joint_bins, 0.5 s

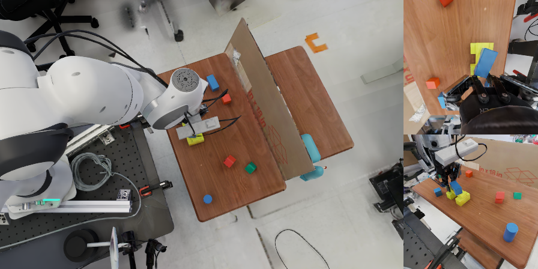R joints -8 29 14 -132 -17 160 -70, 508 72 45, 0 1 -100, -100 0 0, 29. Camera 447 -238 1029, 8 24 -97, 95 -31 0

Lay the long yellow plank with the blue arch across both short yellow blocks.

127 128 129 128 129 128 126 171
